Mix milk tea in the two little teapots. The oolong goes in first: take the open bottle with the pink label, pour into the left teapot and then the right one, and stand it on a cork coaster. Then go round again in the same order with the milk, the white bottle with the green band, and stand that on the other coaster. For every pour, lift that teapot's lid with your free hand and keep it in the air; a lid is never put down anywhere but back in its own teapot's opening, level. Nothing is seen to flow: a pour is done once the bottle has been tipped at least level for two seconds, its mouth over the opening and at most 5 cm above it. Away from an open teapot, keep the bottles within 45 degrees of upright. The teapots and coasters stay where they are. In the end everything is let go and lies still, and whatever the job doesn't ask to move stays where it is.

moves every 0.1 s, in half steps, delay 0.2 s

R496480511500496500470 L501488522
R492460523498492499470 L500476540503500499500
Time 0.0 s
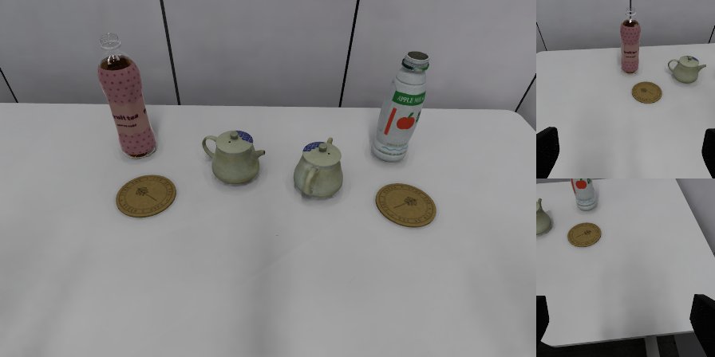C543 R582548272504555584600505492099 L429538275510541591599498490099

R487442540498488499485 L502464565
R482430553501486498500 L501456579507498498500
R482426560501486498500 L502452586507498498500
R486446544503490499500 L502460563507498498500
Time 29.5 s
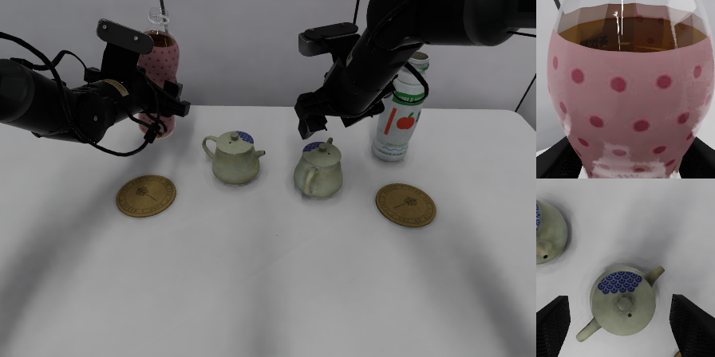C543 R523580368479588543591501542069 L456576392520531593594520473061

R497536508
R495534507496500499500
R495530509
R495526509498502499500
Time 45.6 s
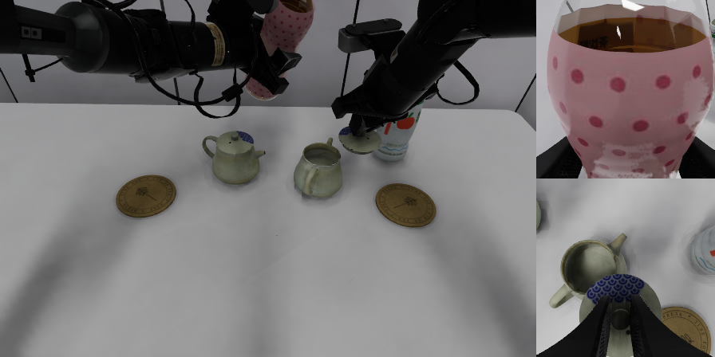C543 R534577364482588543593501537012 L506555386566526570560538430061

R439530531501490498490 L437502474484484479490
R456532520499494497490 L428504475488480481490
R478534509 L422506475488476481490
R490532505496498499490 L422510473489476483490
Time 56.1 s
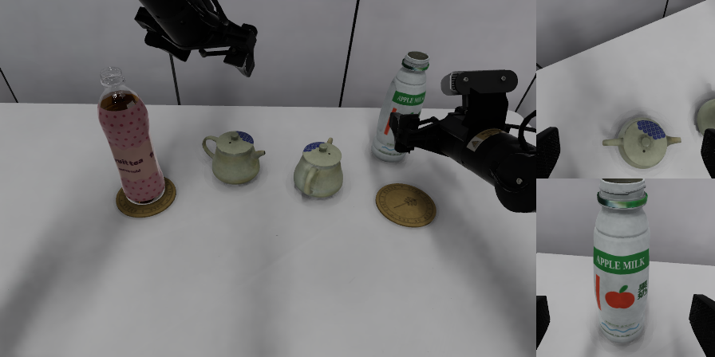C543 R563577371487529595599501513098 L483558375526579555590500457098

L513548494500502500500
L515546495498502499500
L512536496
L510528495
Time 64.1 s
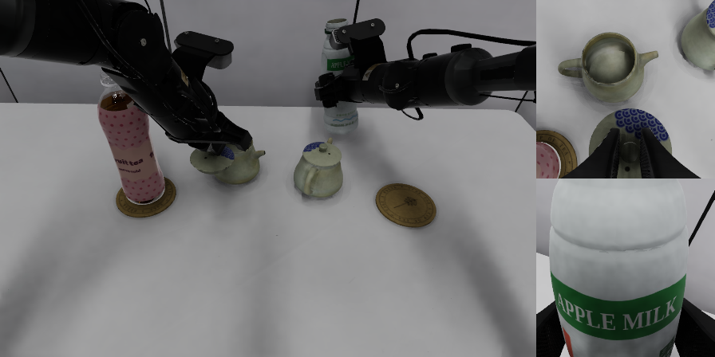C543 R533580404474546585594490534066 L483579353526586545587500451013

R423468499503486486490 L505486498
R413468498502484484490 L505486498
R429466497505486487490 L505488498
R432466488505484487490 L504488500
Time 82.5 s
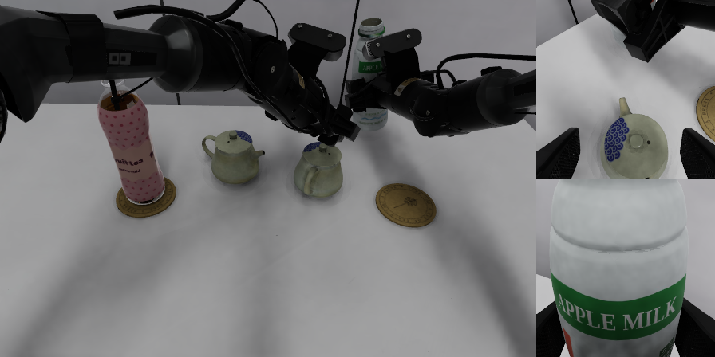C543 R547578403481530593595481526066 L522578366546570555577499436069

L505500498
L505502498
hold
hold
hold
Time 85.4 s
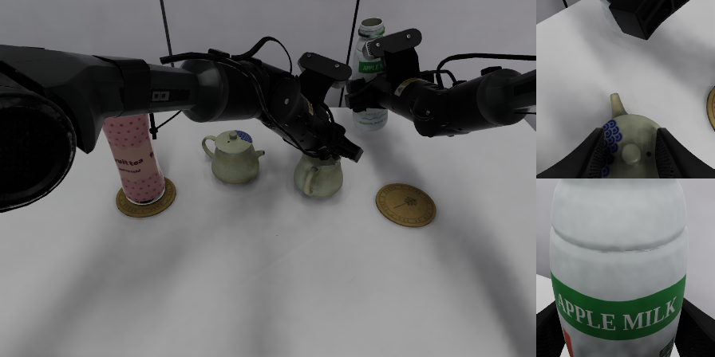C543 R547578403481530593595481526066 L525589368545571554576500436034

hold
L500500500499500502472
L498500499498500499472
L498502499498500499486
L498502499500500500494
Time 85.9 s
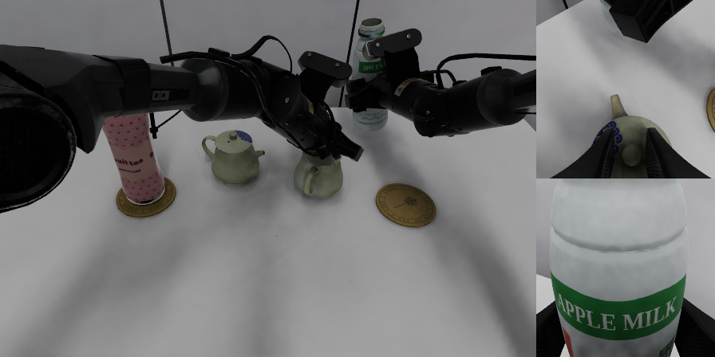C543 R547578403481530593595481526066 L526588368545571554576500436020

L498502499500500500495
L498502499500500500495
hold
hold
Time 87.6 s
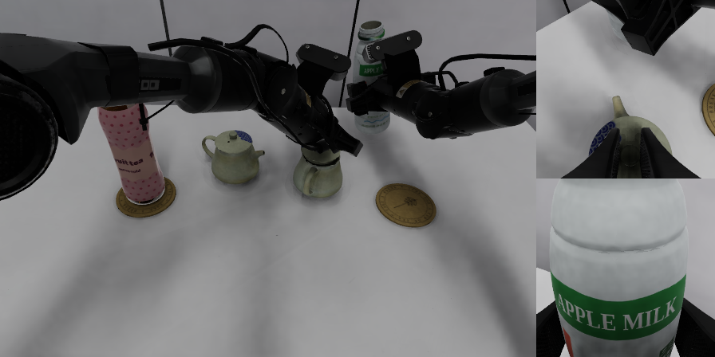C543 R547579400481532593594478527066 L524584367546571554576500435013

R485498448506488479490 L446470463501496498490
R486498450505488481490 L452474469
R487498455504490482490 L458476474503496497490
R489498462503492486490 L468478477
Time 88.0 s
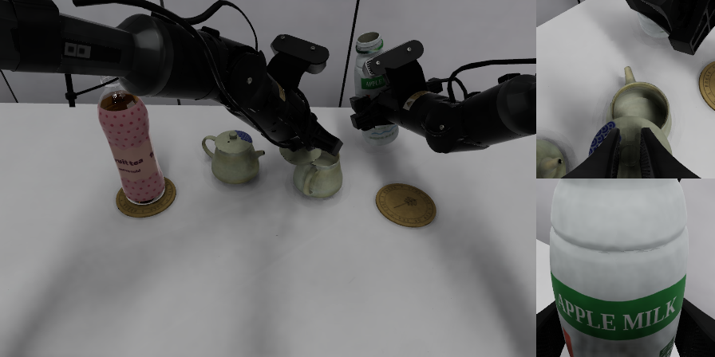C543 R547579392480534592590469532066 L514580359544573553577500436013

R490498469504492489490 L476480485
R492498476503494492490 L483480489503498497490
R495500479502496494490 L486482493
R492500480502496494490 L489482494
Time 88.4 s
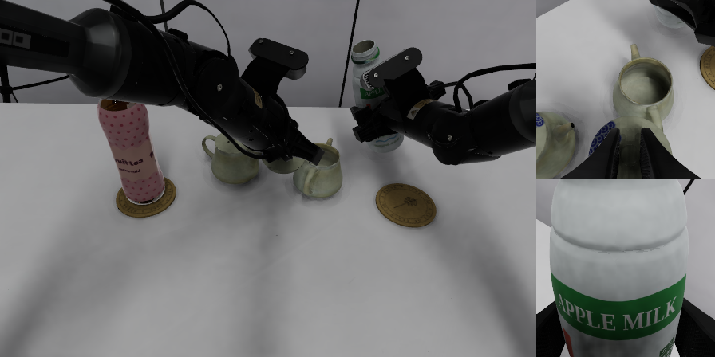C543 R546579386479535591586462535066 L508579354543573553578500437013

R492500482503494492490 L489482494
R492500482502494494490 L491482497
R494500483502496494490 L491482497503498497490
R493500485502496494490 L494482500
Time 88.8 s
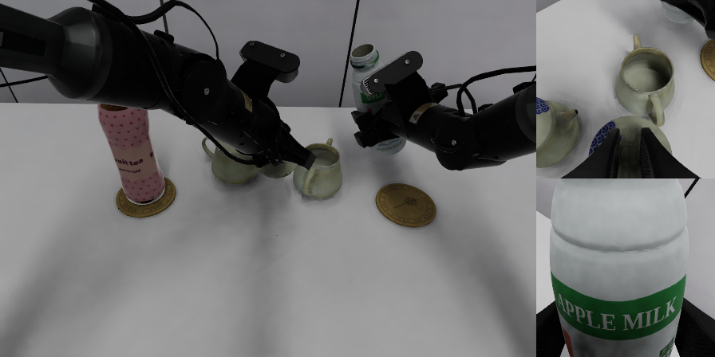C543 R546579384478536591584460536066 L506579352542573553578500438013

R493500489 L497482503
R495500492 L500482506
R496498494 L502482507
R496498494 L502482507
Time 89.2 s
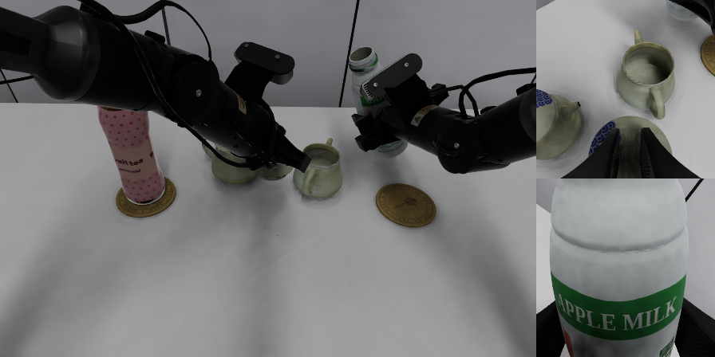C543 R545579382478536590582457537066 L504579350542574553578500438013

R495500496 L502482507
L502486505
L502490505
L501494503
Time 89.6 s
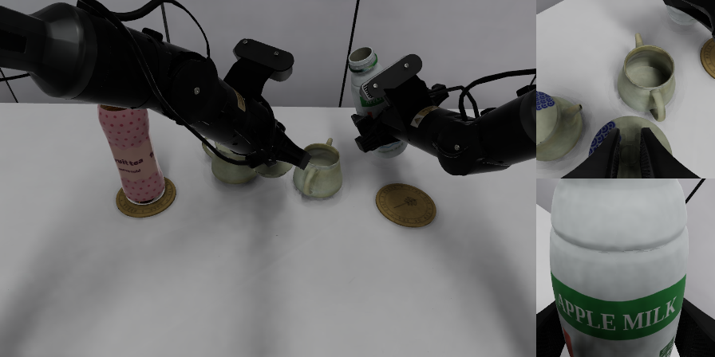C543 R545579381477536591582457537066 L504578351543573554578500438013

L501496503
L501496503
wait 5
R492506497502498494490
R484510496505494487490
R481516495505490474490
R480522497506488466490
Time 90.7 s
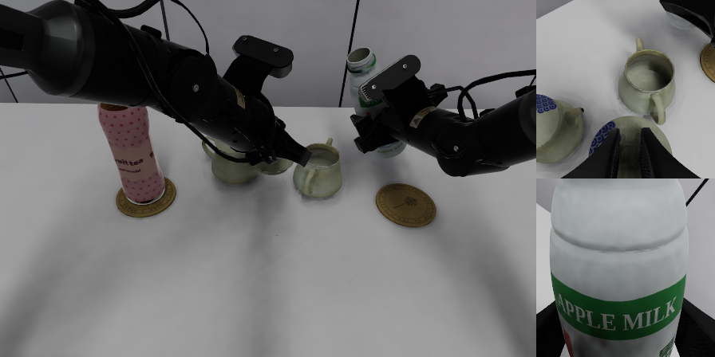C543 R544579381477535591581455538066 L504577351543572554578500438013

R490526498505488459490
R499522502505486457490
R508516507505486457490
R513514511503486456490
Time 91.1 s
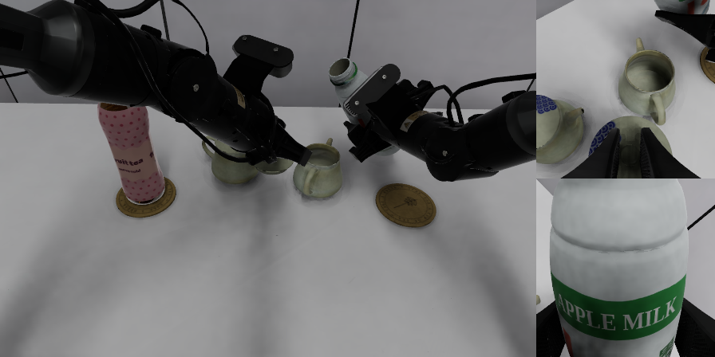C543 R541580380476535591567439541066 L504577351543572554578500438013

R513514511503484456490
R515514512502484454490
R515514512502484454490
R513514511502484454490
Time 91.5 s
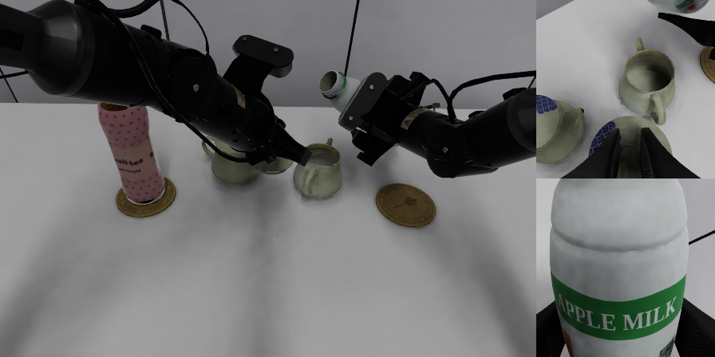C543 R541580381477536590547423543066 L504577351543572554578500438013

R513516511501484456490
R510516512501484456490
R510514512501484456490
R508516512502484454490
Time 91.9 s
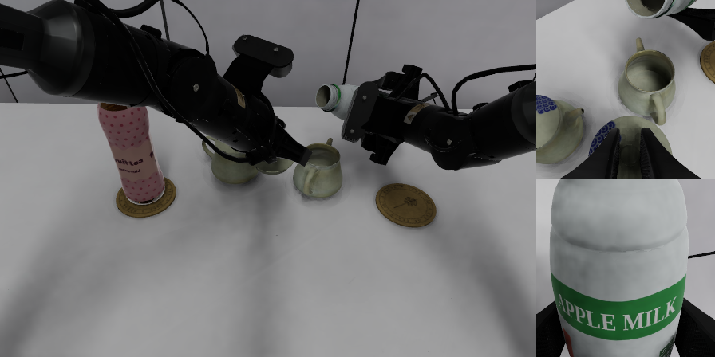C543 R543580383477539589522413544066 L504577351543572554578500438013

R507516511502482454490
R507516511504482455490
R505516510503482456490
R504516512501484456490
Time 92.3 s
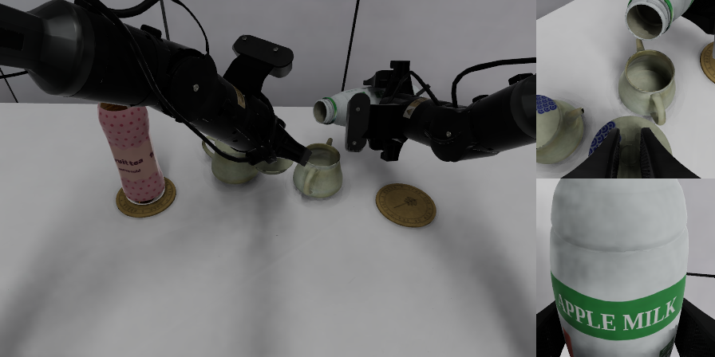C543 R543580384477541588495409541066 L504577351543572554578500438013

R502514511501484456490
R500514511501482456490
R501514509500486466490
R502516507499490474490
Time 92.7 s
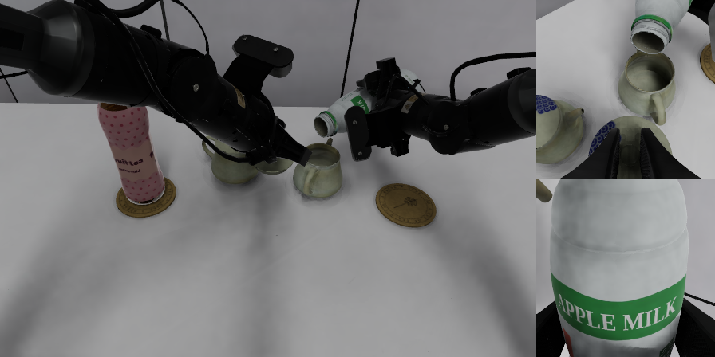C543 R542581386478543588468412535066 L504577351543572554578500438013

R502516505497494484490
R503516503496498492490
R504516501
R504514501
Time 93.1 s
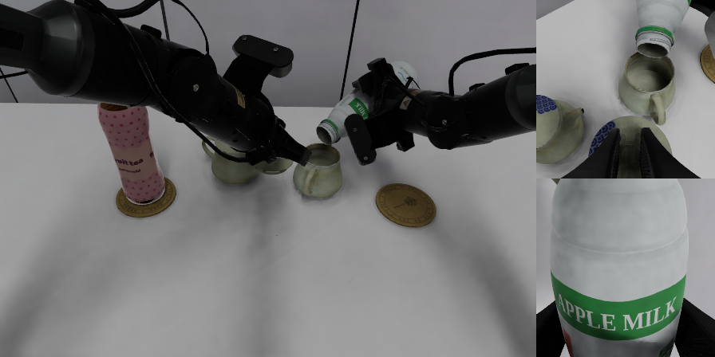C543 R542581386478544587454416530066 L504577351543572554578500438013

R504514501
R504514501
R504512501
R502508501
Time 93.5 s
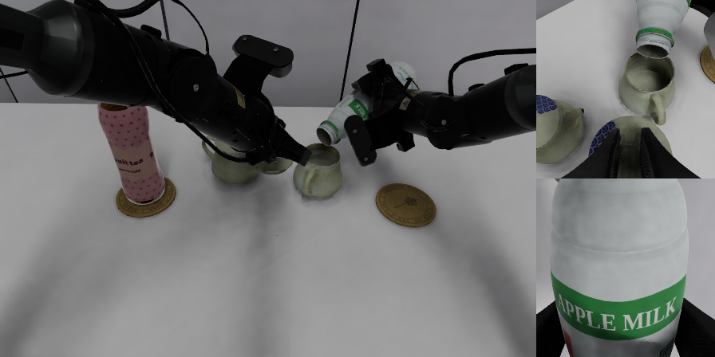C543 R542581386478544587454417531066 L504577351543572554578500438013

hold
hold
hold
hold
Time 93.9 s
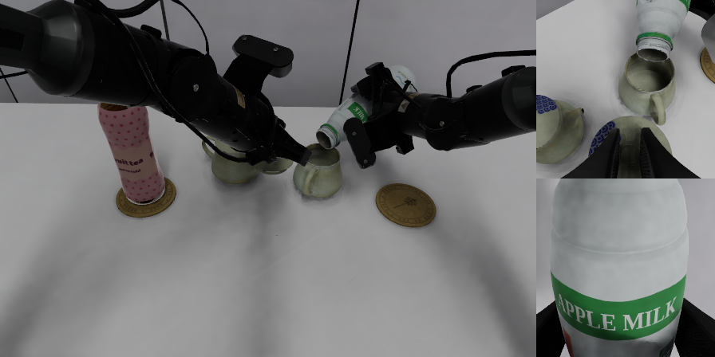C543 R542583386479546586454417532066 L504577351543572554578500438013

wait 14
R503500499498504506490
R503500497497506514490
R504500495497512526490
R505500493496516535490
R505498491494518538490
R506496489495518543490
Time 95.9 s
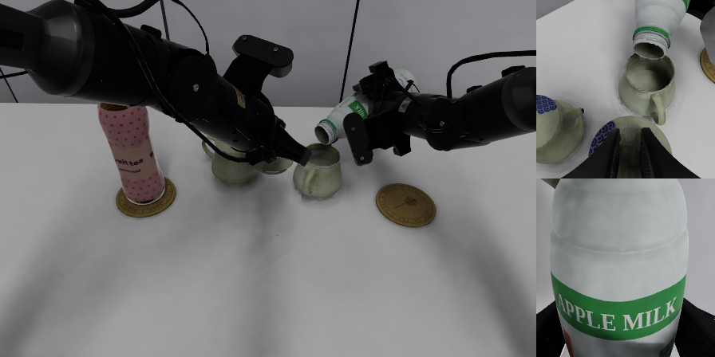C543 R542583386479546586464414536066 L504577351543572554578500438013

R506494489497518544490
R506490489497520544490
R503486491499518544490
R501484492499518544490
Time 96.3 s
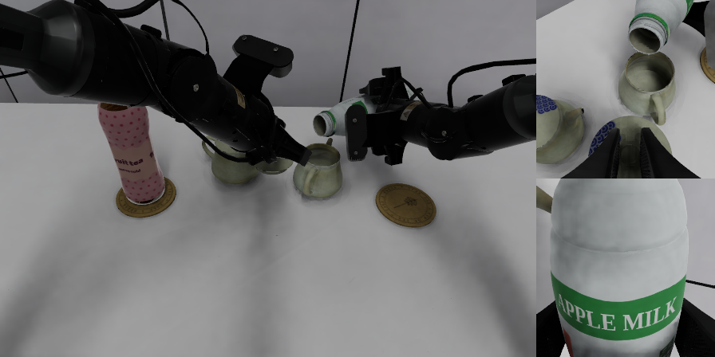C543 R543585385478545587489411544066 L504577351543572554578500438013

R499482491498518546490
R497480490499518544490
R493480491499518544490
R493480491500518545490
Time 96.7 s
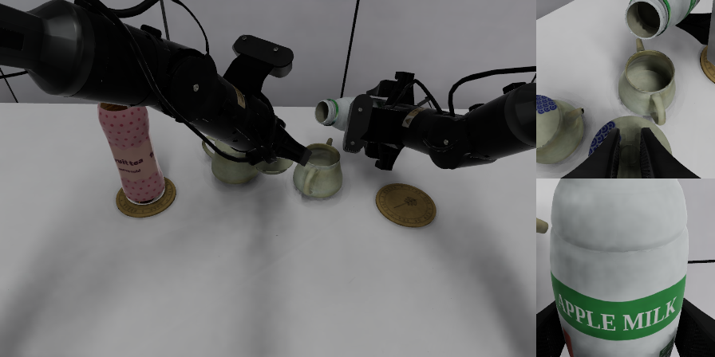C543 R543585383478544587513413547066 L504577351543572554578500438013

R489482490500516547490
R487482489500516547490
R485482488498516546490
R485482488498516546490
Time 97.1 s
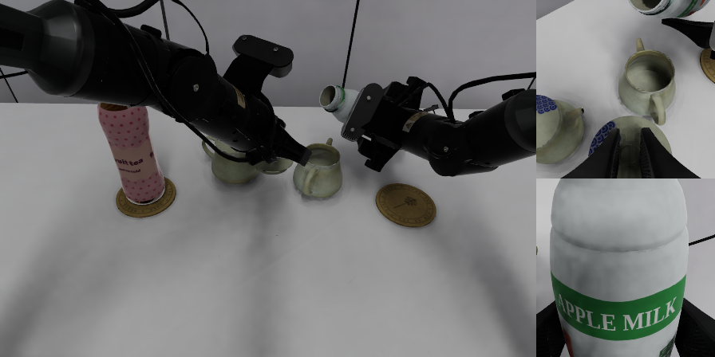C543 R543585382478541589542422547066 L504577351543572554578500438013

R494480483498516546490 L518498515
R501476479500518545490 L536496530503502499490
R511474476500516540490 L554500544
R515474478502514535490 L564514545500504500490
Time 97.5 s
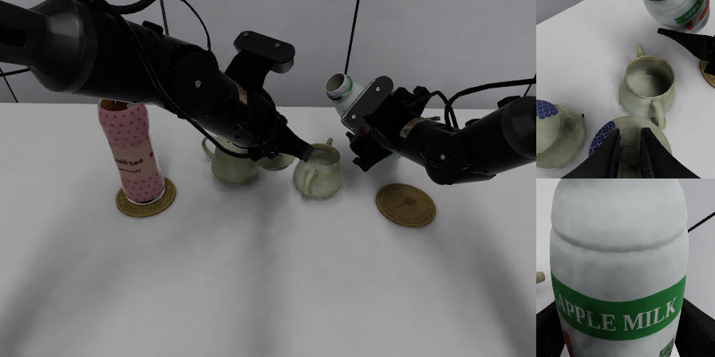C543 R542584380477539589565438544066 L506575353544571556579500438013

R515474476502512530490 L569520545498504499490
R511476483503508520490 L548522526
R518476479502510522490 L547530524497504503490
R527474474503512527490 L556540527497506503490
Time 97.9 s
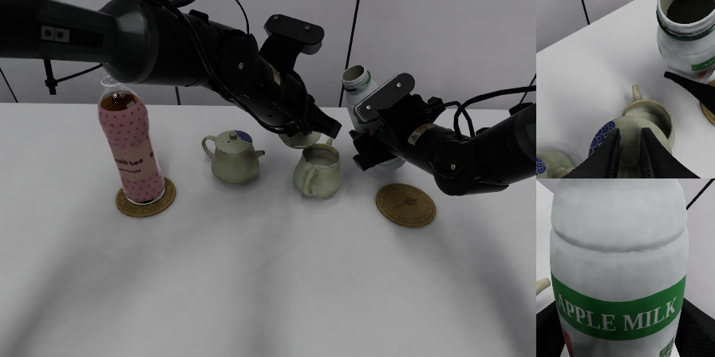C543 R544583376478537590579453538066 L516574363546568558578500437013

R529476473503512527490 L557542525497506503490
R534474466501514532490 L537550509494504504490
R539472457501516537490 L520554497492502505490
R543474448502516541490 L510546491492502505490
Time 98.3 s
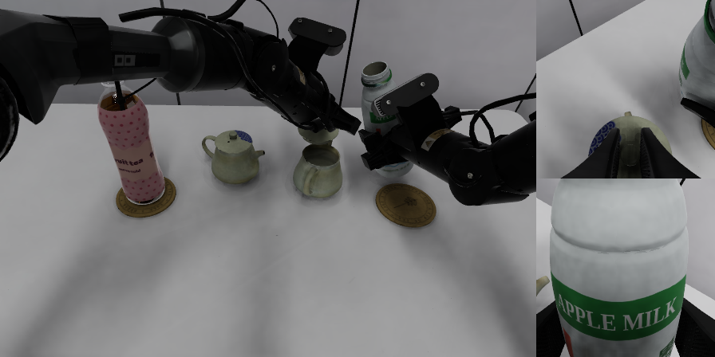C543 R548581372480535591588465533066 L523577369547567557577500436013

R542478443501516543490 L506538489494502504490
R537490446502514539490 L506528489494502504490
R531500450503514537490 L505520491
R519498466504508523490 L505518491
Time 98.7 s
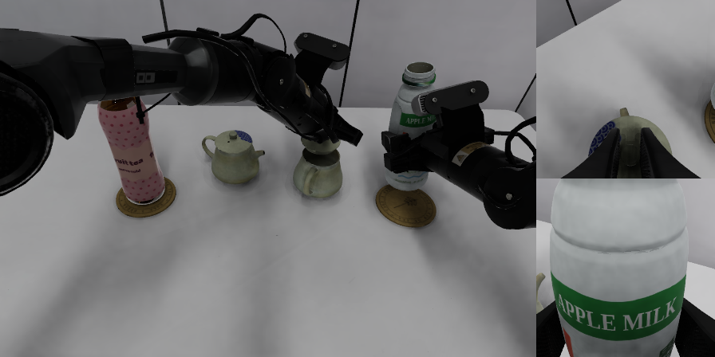C543 R555579364483533593597488522066 L524582369546569556577500436013

R509508482504502512490 L506518489
R503516491505500504490 L506518489
R500518494 L506518489
R499526491 L503516491
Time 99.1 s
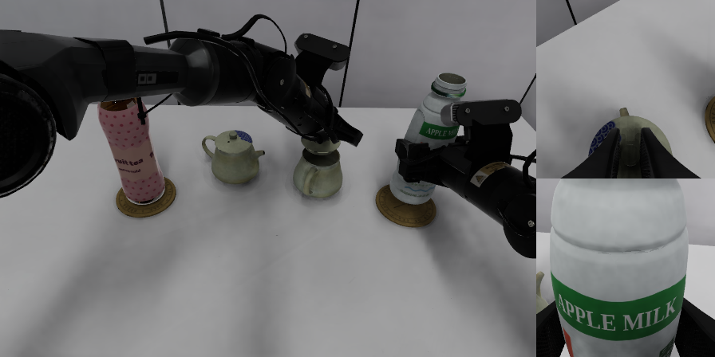C543 R559580359484531594599501516066 L524582369546569556577500436013

R499526491 L502510494
R498520493 L501504498
R498516493 L501506498
R498514493 L500510500
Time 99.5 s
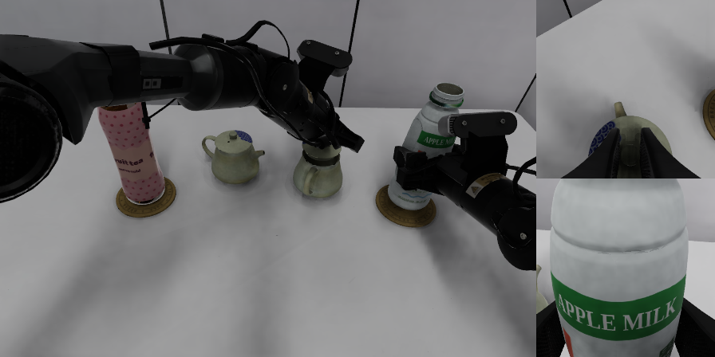C543 R559584359485530594599502516066 L525584368546570554576500435013

R498510493 L500514500
R498506493 L502518501
R498504493 L502518501500500500490
R498504493 L502518501
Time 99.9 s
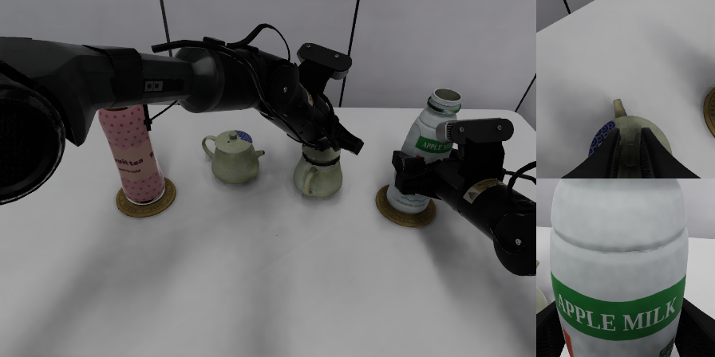C543 R559586359485530594599502516066 L525585368545571554576500435013

R498504493 L502512501
R500502496 L502506501
hold
hold
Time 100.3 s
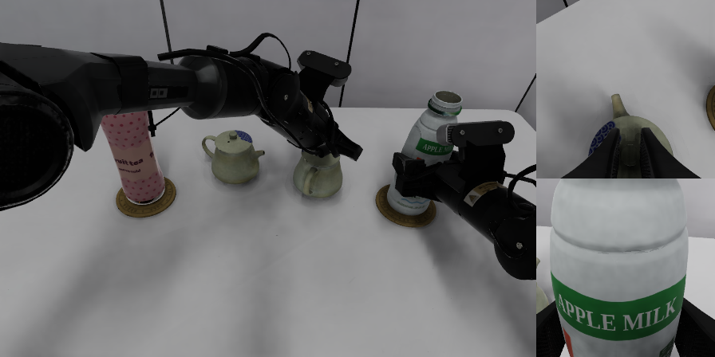C543 R559586358484529594599501516066 L525588368545572553576500435013

hold
hold
R500500500500500500533 L498502499500500500540
R500500500500500500533 L498502499500500500540
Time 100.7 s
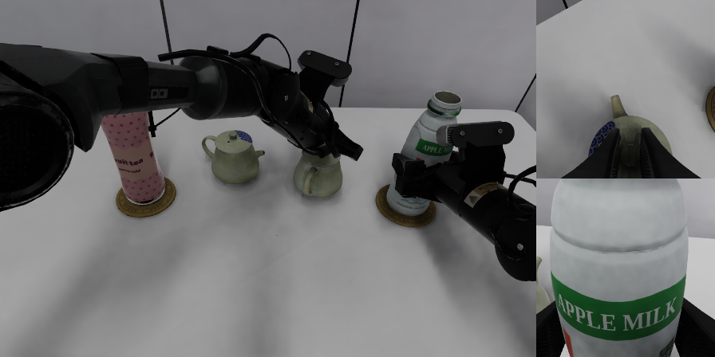C543 R559586358484529594599501516066 L525588368545571553576500435013

R500502500499500502525 L498502499499500502540
R501506498496500500505 L498502499499500502527
R501508498 L498500499499500502513
R499508497
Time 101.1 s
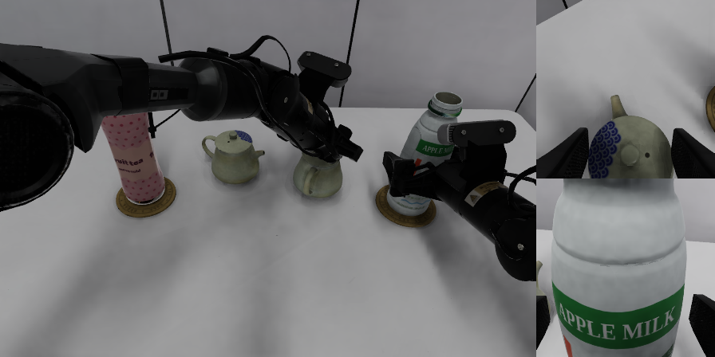C543 R559585358484528595599501517098 L525588368546571554576500435056

R501506498
R500504500
hold
L500482500501500498500
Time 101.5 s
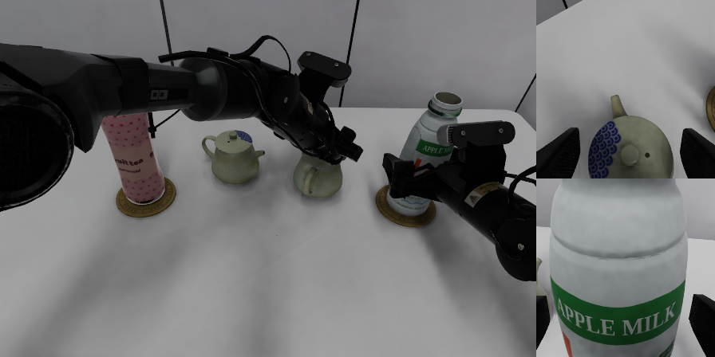C543 R559586358484529594599501517098 L525588368545571554576500435069

L499462502503500497500
R502490488 L493436495507500494500
R503484474498500499500 L487412489509500493500
R504486472 L487422489507500494500
